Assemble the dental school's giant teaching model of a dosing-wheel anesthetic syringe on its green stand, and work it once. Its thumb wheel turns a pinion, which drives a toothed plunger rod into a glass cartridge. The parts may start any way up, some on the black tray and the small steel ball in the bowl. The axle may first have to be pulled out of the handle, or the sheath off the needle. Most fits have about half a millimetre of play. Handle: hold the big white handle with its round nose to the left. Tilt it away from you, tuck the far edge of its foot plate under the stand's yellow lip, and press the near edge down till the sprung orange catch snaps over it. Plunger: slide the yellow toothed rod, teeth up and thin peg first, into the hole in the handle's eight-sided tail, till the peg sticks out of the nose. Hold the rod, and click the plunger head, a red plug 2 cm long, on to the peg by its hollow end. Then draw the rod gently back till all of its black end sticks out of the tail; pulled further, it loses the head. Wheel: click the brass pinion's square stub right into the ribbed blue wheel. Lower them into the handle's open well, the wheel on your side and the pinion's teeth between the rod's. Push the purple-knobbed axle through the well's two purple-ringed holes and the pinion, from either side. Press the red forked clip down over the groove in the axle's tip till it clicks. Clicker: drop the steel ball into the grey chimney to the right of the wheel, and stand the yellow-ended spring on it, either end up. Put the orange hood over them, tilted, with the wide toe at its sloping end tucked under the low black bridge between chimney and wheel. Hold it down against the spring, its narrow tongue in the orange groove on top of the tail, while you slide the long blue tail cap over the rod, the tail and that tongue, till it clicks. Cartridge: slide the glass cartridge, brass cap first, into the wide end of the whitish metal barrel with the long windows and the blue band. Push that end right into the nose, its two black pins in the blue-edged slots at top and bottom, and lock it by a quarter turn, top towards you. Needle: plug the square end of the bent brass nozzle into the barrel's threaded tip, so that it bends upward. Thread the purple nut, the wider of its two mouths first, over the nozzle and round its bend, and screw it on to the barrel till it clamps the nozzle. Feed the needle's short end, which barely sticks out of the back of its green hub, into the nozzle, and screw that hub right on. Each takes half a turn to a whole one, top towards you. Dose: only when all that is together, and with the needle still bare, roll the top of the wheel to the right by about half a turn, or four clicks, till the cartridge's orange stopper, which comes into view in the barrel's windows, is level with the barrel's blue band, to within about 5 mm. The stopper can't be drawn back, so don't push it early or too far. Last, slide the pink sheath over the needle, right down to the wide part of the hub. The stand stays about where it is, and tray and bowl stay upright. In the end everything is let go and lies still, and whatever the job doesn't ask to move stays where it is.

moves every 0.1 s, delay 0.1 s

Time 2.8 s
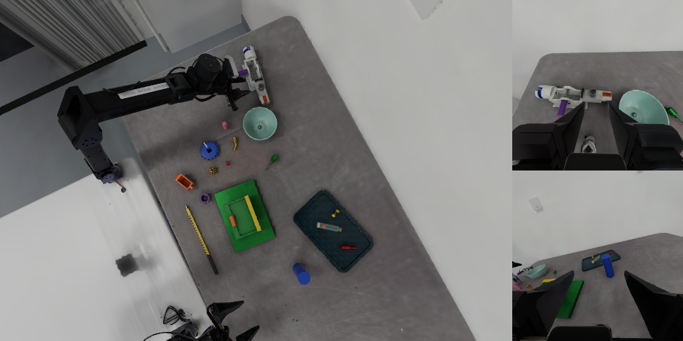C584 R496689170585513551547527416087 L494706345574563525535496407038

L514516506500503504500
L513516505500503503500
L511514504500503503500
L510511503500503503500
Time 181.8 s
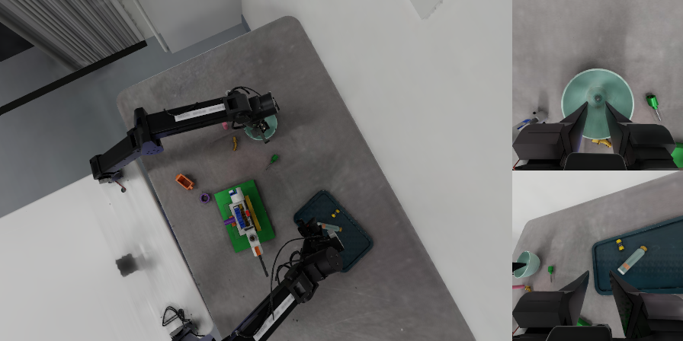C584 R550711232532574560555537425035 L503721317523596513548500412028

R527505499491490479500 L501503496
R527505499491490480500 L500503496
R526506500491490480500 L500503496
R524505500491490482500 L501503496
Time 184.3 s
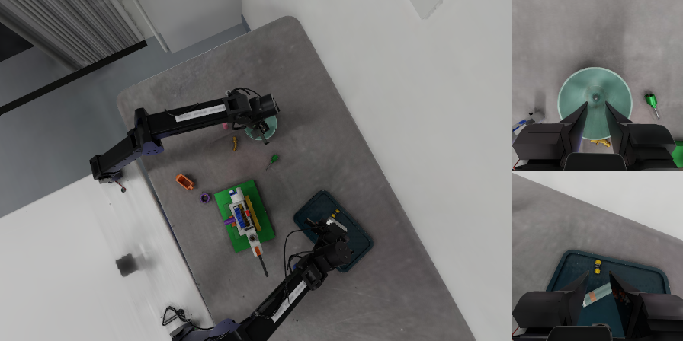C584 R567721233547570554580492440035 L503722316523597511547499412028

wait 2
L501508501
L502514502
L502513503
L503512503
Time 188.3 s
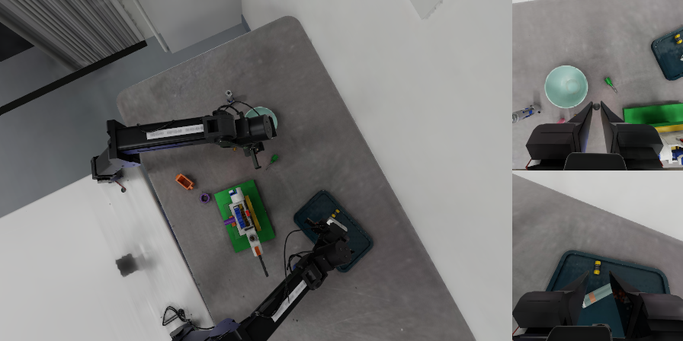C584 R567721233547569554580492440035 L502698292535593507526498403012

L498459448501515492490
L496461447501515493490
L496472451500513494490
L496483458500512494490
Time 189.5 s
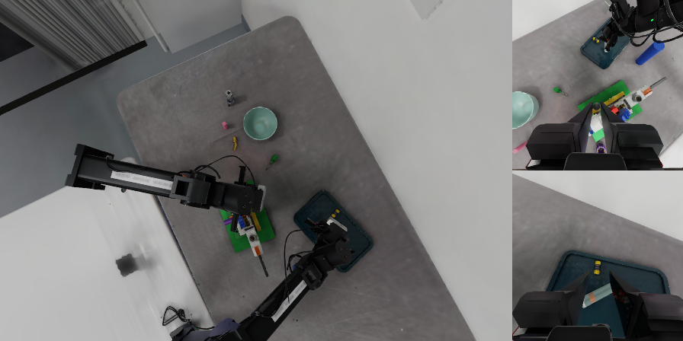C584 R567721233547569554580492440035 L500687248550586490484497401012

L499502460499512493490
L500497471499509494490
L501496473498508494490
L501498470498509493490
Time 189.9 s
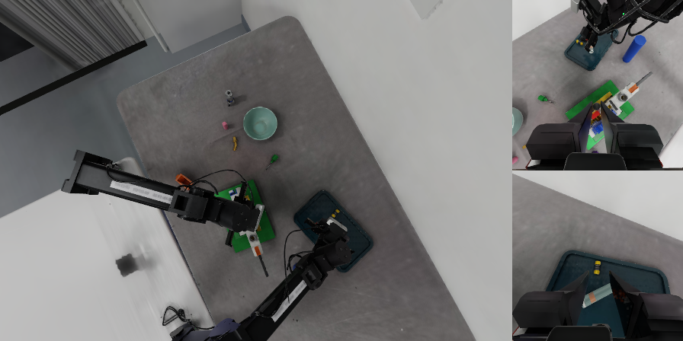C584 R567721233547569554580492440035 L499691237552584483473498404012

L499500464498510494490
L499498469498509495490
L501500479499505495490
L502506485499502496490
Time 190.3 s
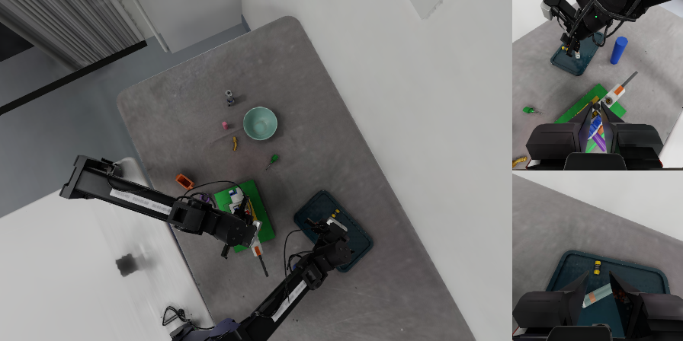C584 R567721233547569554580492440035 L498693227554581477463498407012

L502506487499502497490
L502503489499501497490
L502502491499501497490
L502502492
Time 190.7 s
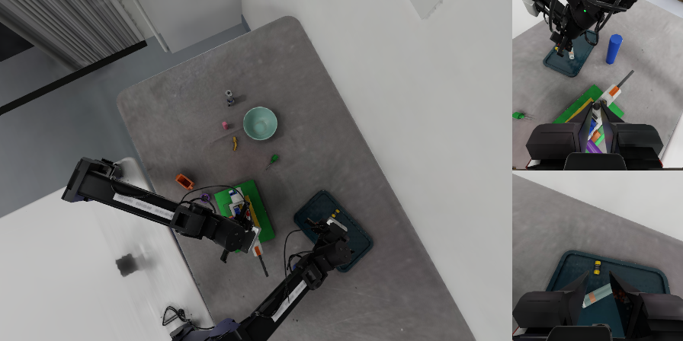C584 R567721233547569554580492440035 L498697223555580475460498408012

L502501493
L502501493
L502501492500500497490
L501501493
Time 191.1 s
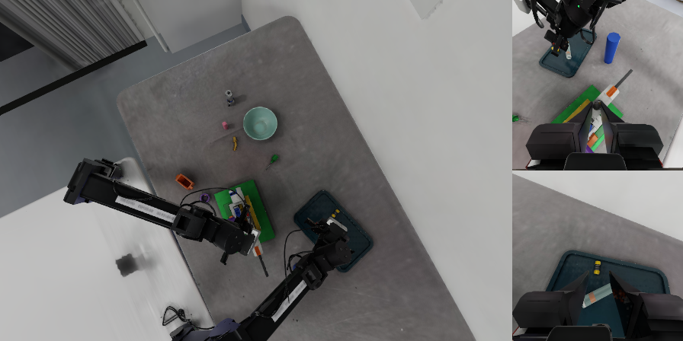C584 R567721233547569554580492440035 L498699221555579474459498409012

L502498496
L502495498
L502495498
L502495498
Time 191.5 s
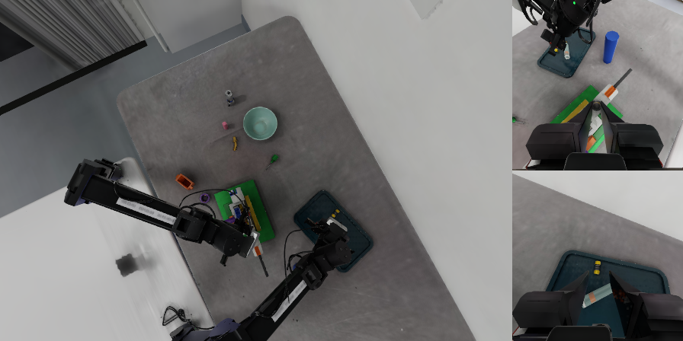C584 R567721233547569554580492440035 L498700220556579474459499409012

L502495498
L502495498
L502495498
L502495499
L501495498
L501495498
L502495498
L502494498
L502494498
L502494498
L501494498
L502494498
L502494498
L502494498
L502494498
L502494499
L501496499
L500497499
L501497499
L501497499
L501497499
L500499499
L500500499
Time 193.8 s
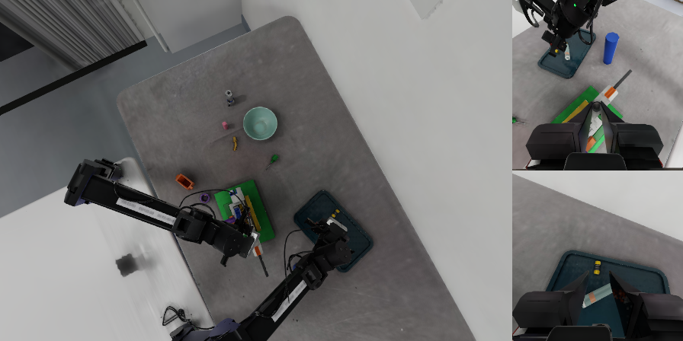C584 R567721233547569554580492440035 L498700220556578474459499409012

L500504500
L499506500
L499503500
hold
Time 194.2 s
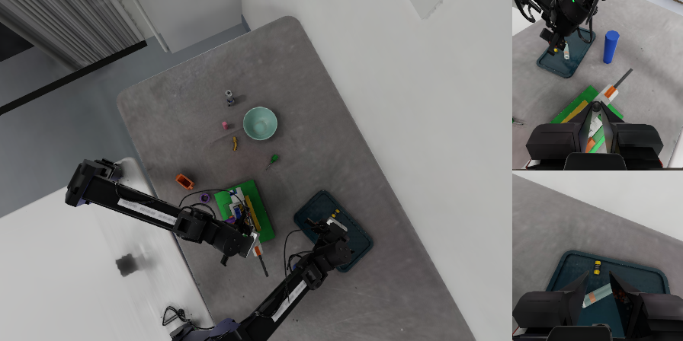C584 R567721233547569554580492440035 L498702219556578474459499409012

hold
hold
L500498500500500500514
L501498500499500500511
L501498500499500500507
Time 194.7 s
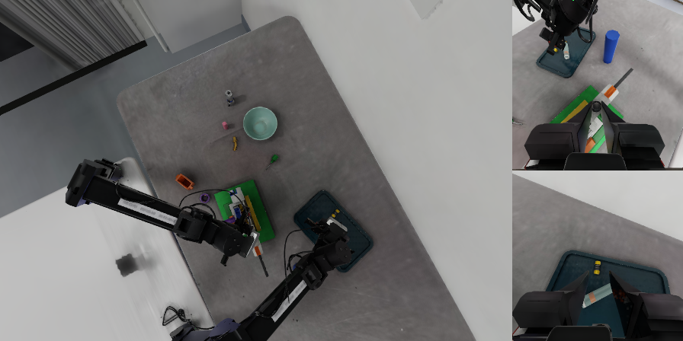C584 R567721233547569554580492440035 L498702219557578474460499409018

L501498500
hold
hold
hold
hold
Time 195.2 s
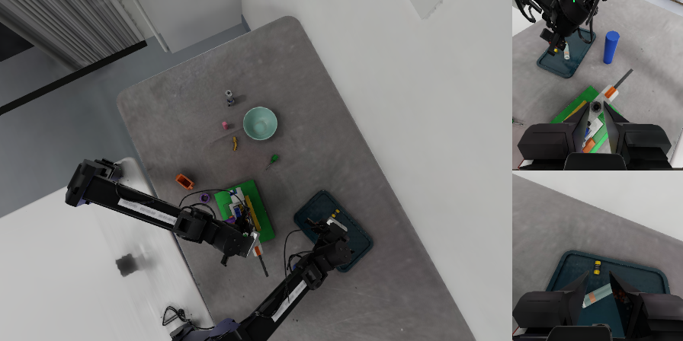C584 R567721233547569554580492440035 L498701219557578474460499408022

hold
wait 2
R502508503500502500500
R503514505500503500500
R503515505500504500500
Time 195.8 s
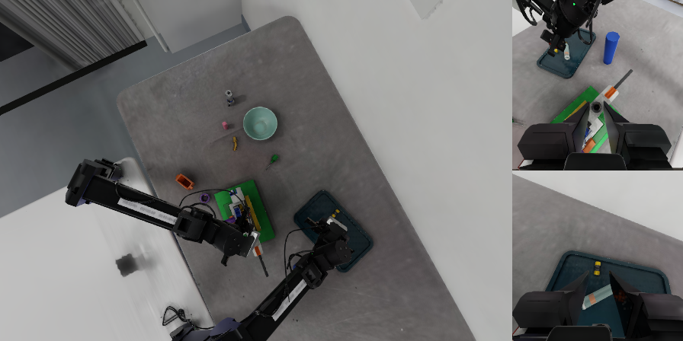C584 R567722234548569554579492440035 L498701219557578474460499408022

R503512503500504500500
R504508502501504500500
R504508502501503500500
R503507502500503500500
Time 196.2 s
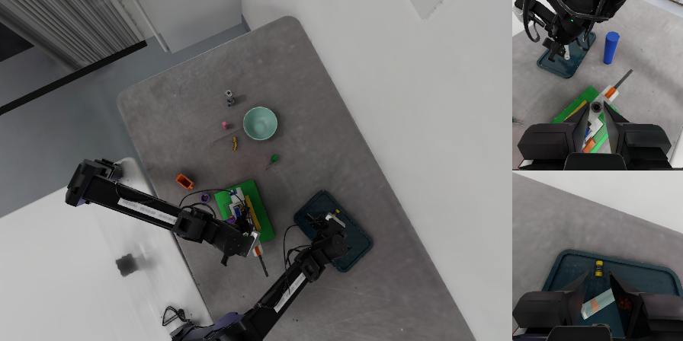C584 R568727235550569552577492437035 L498701219557578474460499408022

R503507503500503500500
R502505502
R502505501
R502505501500503500500
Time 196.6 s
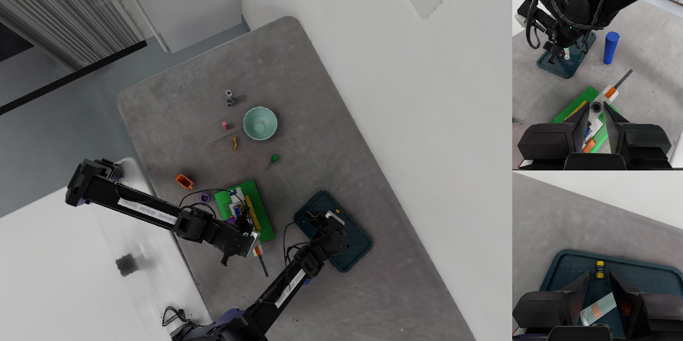C584 R569729236551570551576492435035 L498701219557578474460499408022

R502503501
hold
R501500499500501500465
R501501498500501500465
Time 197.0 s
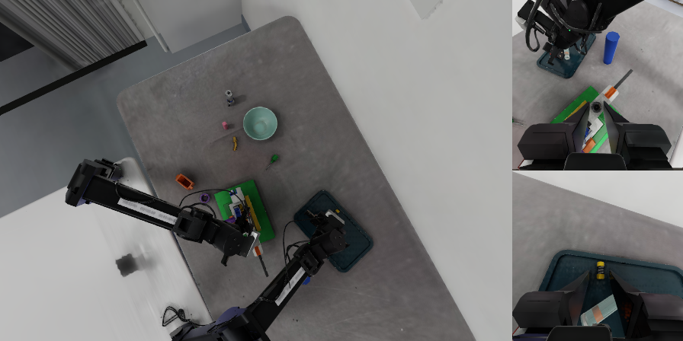C584 R569730237551569550575492434028 L498701219557578474460499408022

R501501499500501500479
R501501499500501500490
R501501498500501500490
R501501498500501500490
hold
R500501498
hold
R500502499
R500502499
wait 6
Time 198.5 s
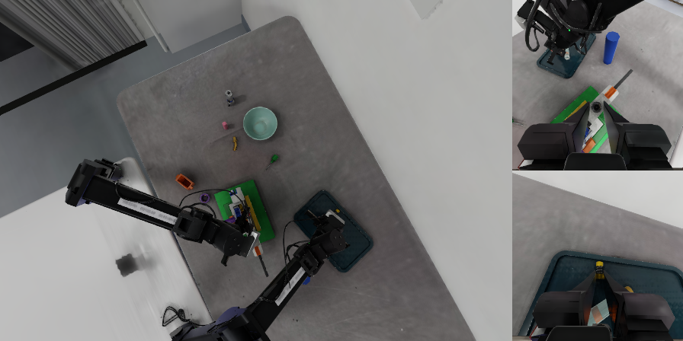C584 R569730237552569550574492434012 L498701219557578474460499408022

R494484498496498499490 L492483510500502499500
R488468496492497498490 L484466520499503499500
R484466496489495497490 L479465527498502499500
R484473498488493495490 L478478529498501499500
R484485496487493496490 L475490527498501500500
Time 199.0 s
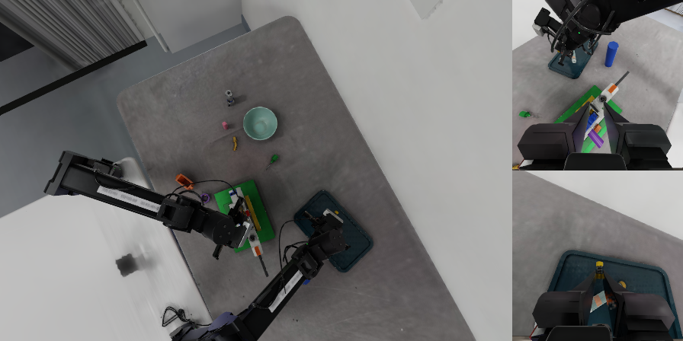C584 R565722235552572545576484437012 L493690227558576471459497409022

R489491496490495498490 L484494517
R489490496491495497490 L485490517499501499529
R487488496490494497490 L481489522499501499529
R484485496488492496490 L477486528498501498517
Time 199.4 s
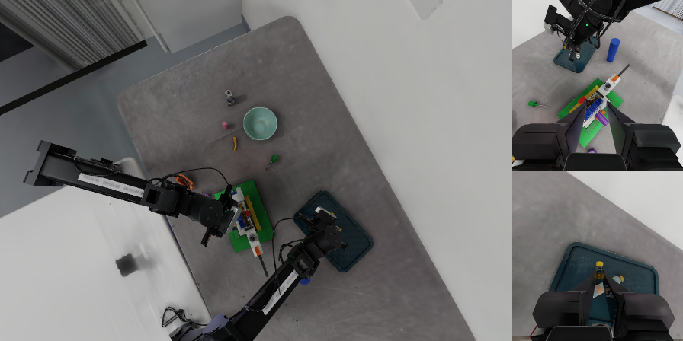C584 R561719234551577539580474445012 L486687235558576469459495409041

R487489497492494497490 L485489519
R488490496492494498490 L484493518499501499500
R487490495490493497490 L480494522499500499500
R484488496488492497490 L476490529498499498500
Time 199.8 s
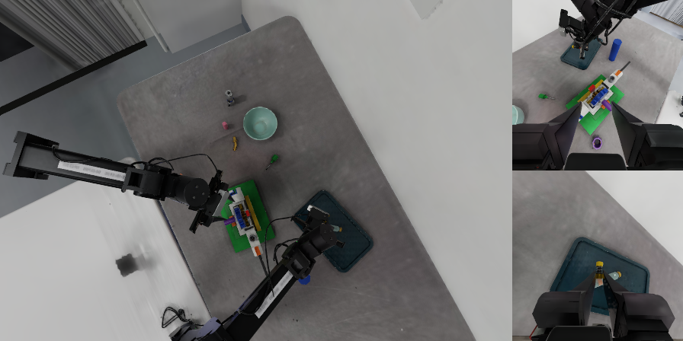C584 R557716233551579534583466455012 L480683244560574468460493409050

R488489498492494498490 L484492519
R488490497491494498490 L483496518499499498500
R488487496490493497490 L479498523499498498500
R485483497489492496490 L477495529499497497500
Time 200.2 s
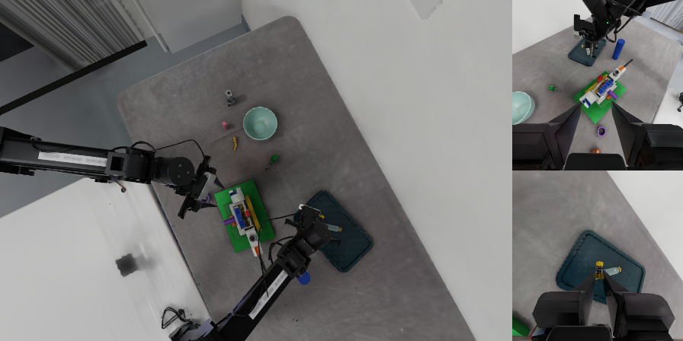C584 R552715232550582528585459467012 L473680254562572468462492408050

R489486498493494497490 L485496519
R490487497492494498490 L483498518500497498500
R488487496490492498490 L479499524499495498500
R484485496489491497490 L476497530499492497500
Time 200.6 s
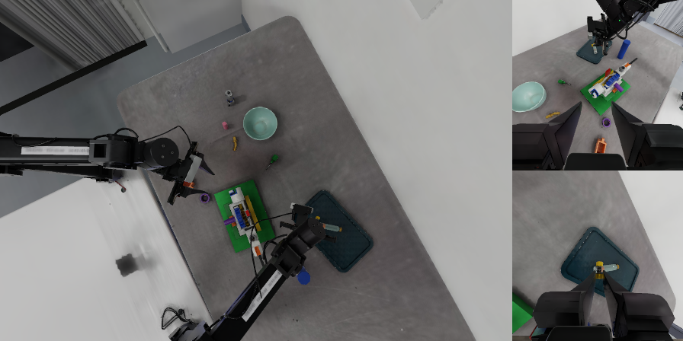C584 R548712231551583522586454479012 L466679263566569471468492406050

R489487498493494498490 L485498517500496498500
R490488497493494498490 L485499516500498498500
R488489495491493498490 L480499523500497497500
R484486496489491497490 L475498529500496496500
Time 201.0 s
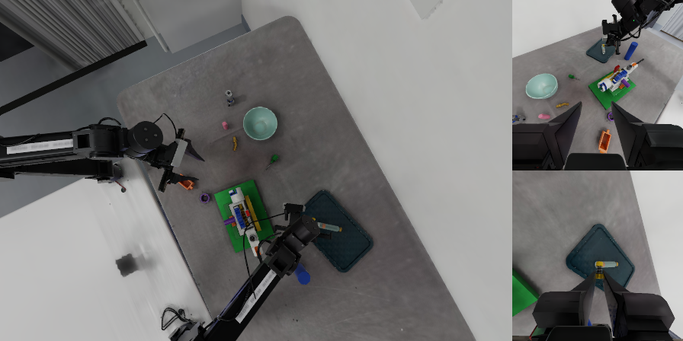C584 R544709230551584517586450491012 L460678272570567476475492404050

R488488497492493498490 L483498517500498497500
R486488495490491498490 L493500504
R482485493486489497490 L498501499
R477483494484486496490 L498501499
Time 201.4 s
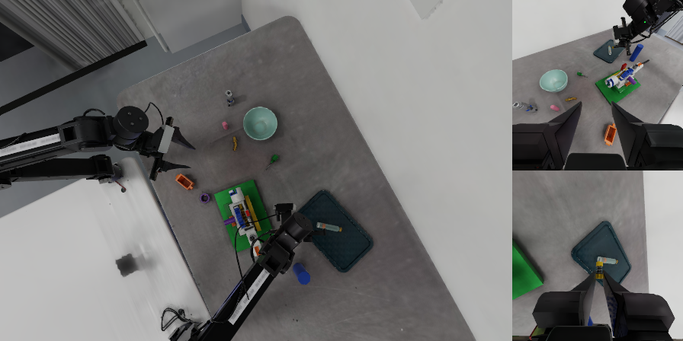C584 R539706229551585512585448507012 L455677279573565479479492403050

R476484494483485497490 L498501498
R477486492483485497490 L498500498
R477487491482485497490 L499500498
R476487492483485497490 L499500498
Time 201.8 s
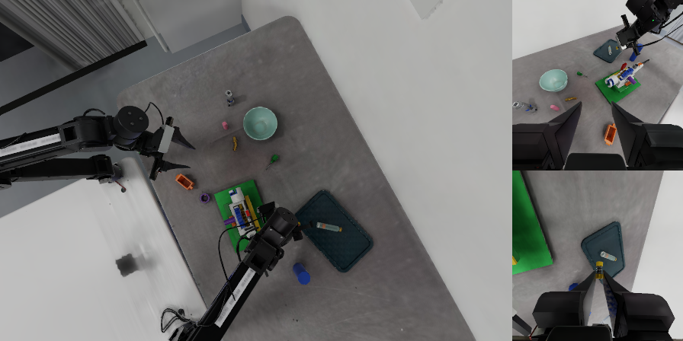C584 R531701228554584504579448533012 L455677279573565479479492403050

R476489491482485497490 L499500498
R476491490482485497490 L499500498
R476491490482484497490 L499500498
R477491491483484498490
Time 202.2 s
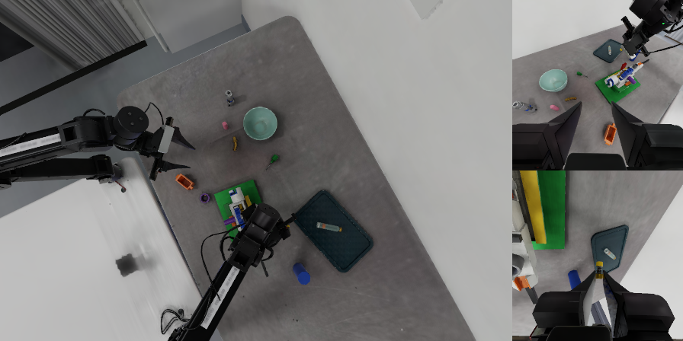C584 R522698226557582497568455557012 L455677279573565479479492403050

R478490491483485498490
R478491491483484497490
R478492490483484497490
R479491491484483497490
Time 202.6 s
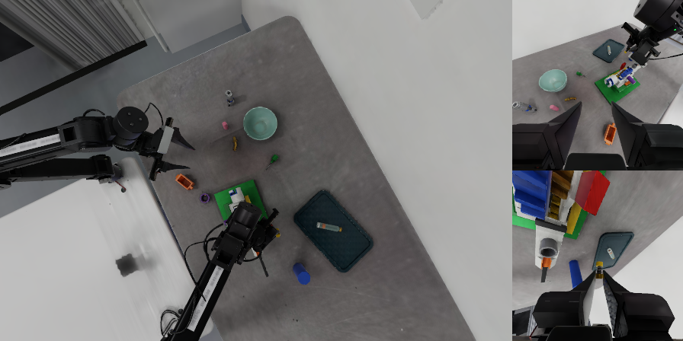C584 R514696224561579493553466577012 L455677278573565478478492403050

R480491491484482497490
R480491492484483496490
R480492492484483496490
R479493491483484496490
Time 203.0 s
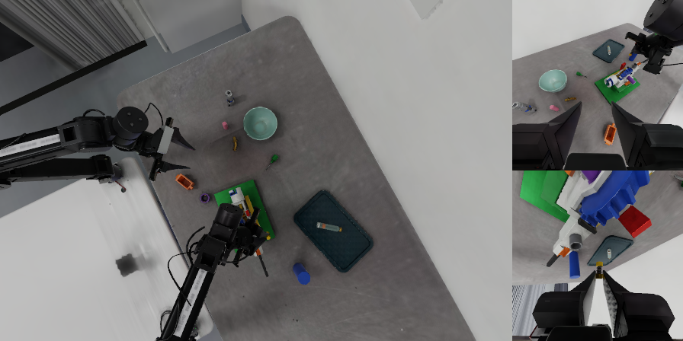C584 R507694223566575492534479592012 L455677278573565478478492403050

R481493491484486496490
R486494492488490497490
R490499492492494498490
R493503493494496499490
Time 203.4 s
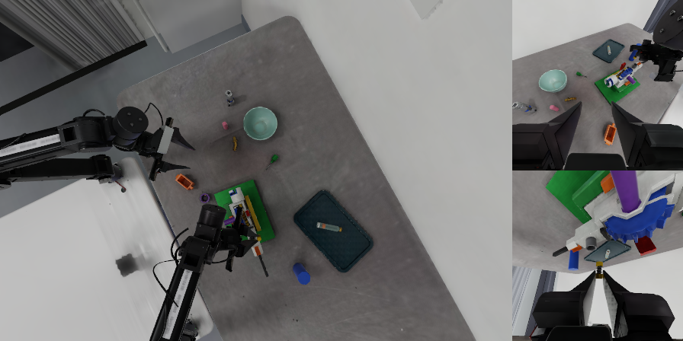C584 R500692222570570492519493598012 L455677278573565478478492403050

R493504494495497499490
R494503495496497499490
R494502495496497499490
R494502496496498499490
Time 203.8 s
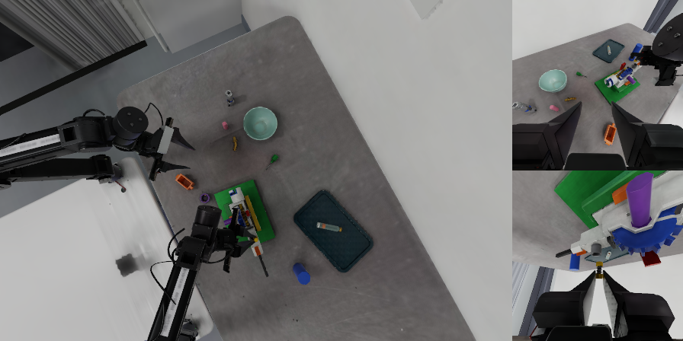C584 R498695221572569491515497599012 L455677278573565478478492403050

R494502496496498499490
R496501495496498500490
R498500495497499500490
R499499496
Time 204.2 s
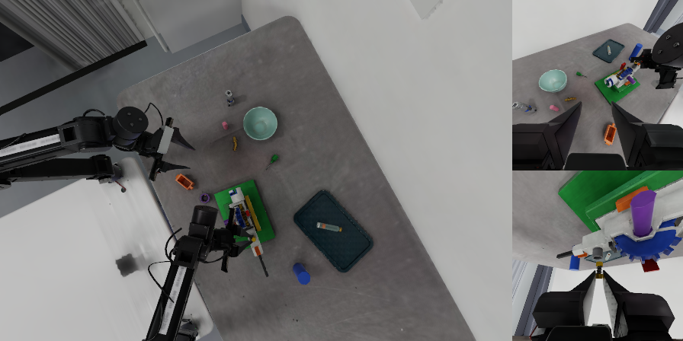C584 R497696221572568491513500599012 L455677278573565478478492403050

R499499496
R499499496
R499499496
R499498496
R499498496
R499498497
R499498498
R499498498
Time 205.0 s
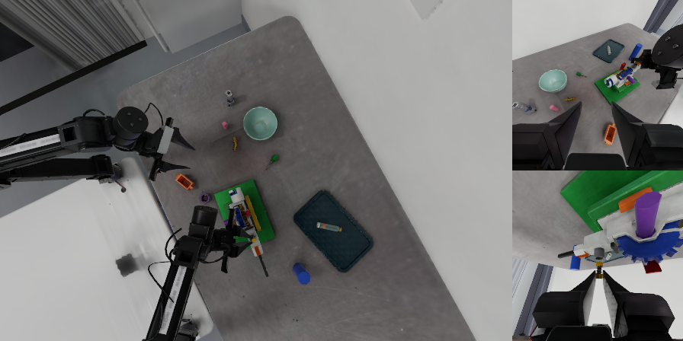C584 R497696220572568490513501599012 L455677278573565478478492403050

R499498498
R499498498
R500498498
R500498498
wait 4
R499500500500500497490
R498500501499501495490
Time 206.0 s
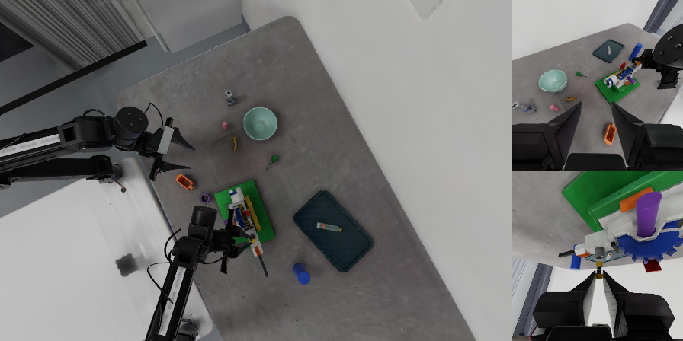C584 R496696219573568490512501599012 L455677278573565478478492403050

R498500502500501496490
hold
R500503501
R500507501
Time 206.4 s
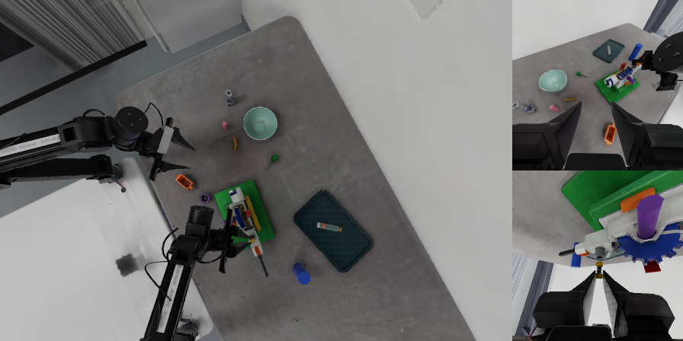C584 R496696220575565489513502599012 L455677278573565478478492403050

R500509501
R500509502
R500509502
R500509502
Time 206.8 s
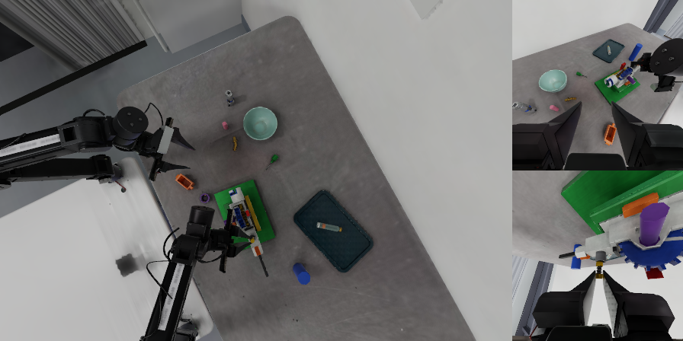C584 R496698219576565489513502599012 L455677278573565478478492403050

R500507502
R500506501
R500504500
R500504500
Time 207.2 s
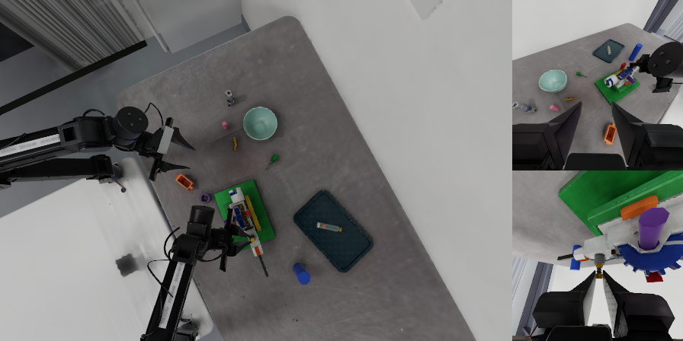C584 R496699220576564490513501599012 L455677278573565478478492403050

R500504500
R499504500
R500504500
R500503500
R500498500
R500493500
R500494500
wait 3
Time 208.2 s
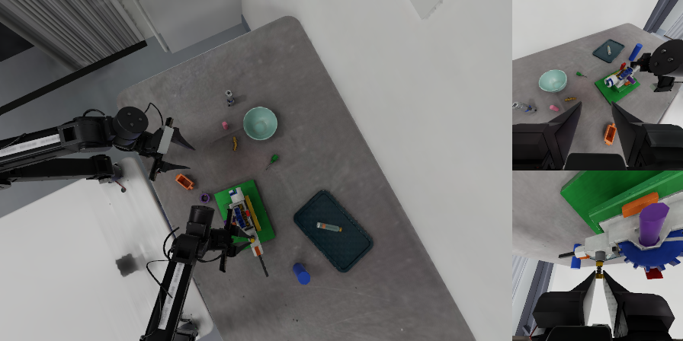C584 R496698220576564489513502599012 L455677278573565478478492403050

hold
hold
hold
hold
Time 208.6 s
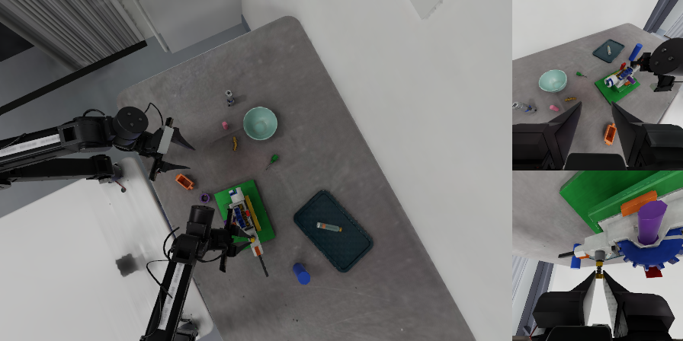C584 R496697220576564489513501599012 L455677278573565478478492403050

hold
R499500500499500499490
R499500501499500497490
R499502501499500497490
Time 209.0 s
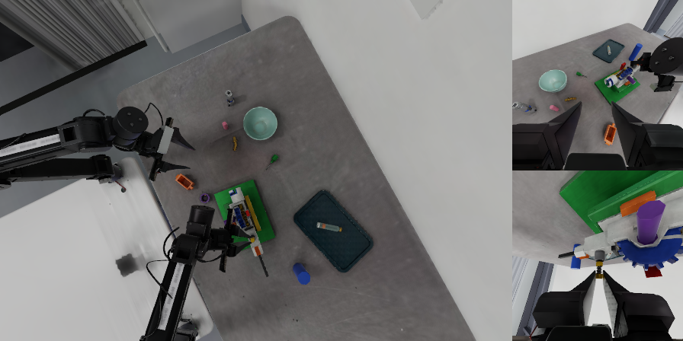C584 R496697220576564489513501599012 L455677278573565478478492403050

R500505500
R501508499
R501509500
R501506500
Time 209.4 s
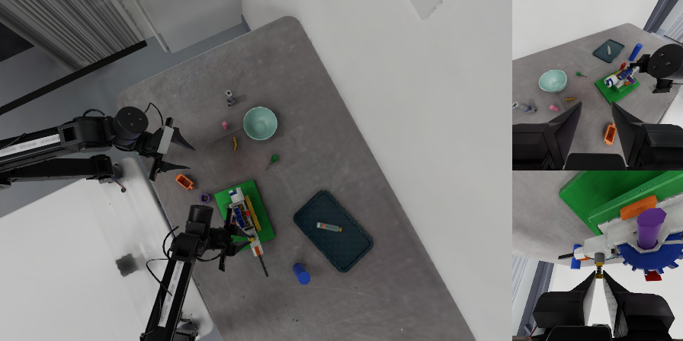C584 R496699220577563489513501599012 L455677278573565478478492403050

R500504500
R500502500
hold
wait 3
R500500500500500500514
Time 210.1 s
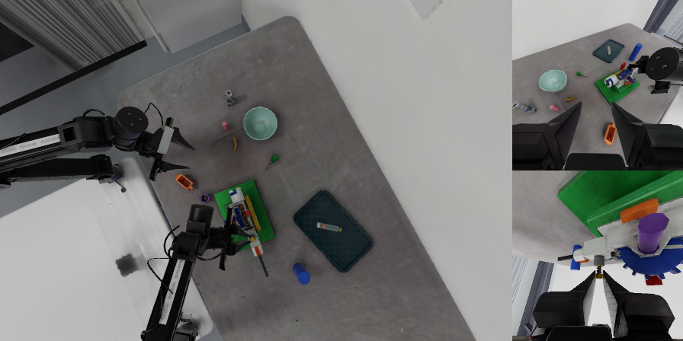C584 R496700220577563489513502599012 L455677278573565478478492403050

R500499500500500500510
R500499500500500500507
hold
hold
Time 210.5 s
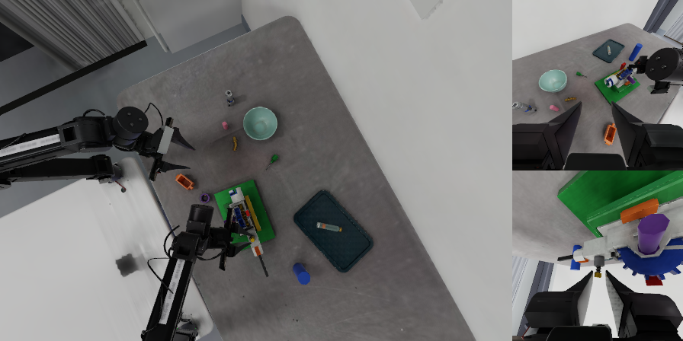C584 R496700220577563489513502599021 L455677278573565478478492403050

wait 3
R492488505503501503500 L491499512501495500500
R484476511506503507500 L483498525502490499500
R484479509506503507500 L484499523501491499500
R479491511506501510500 L484500522501489500500
R472497516508500514500 L483500523501486500500
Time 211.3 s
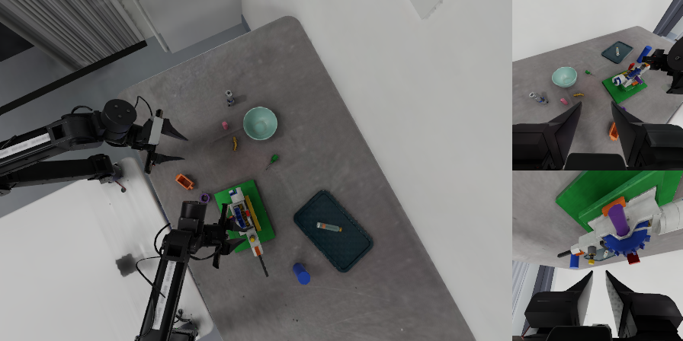C584 R491692224573568492516495599021 L450676286576563487488494401050

R475498516508499512500 L486500519501488500500
R475499516507500513531 L485500522501487500500
R472498518507501515531 L482500527502485500500
R475499516507501513520 L484499523502487500500
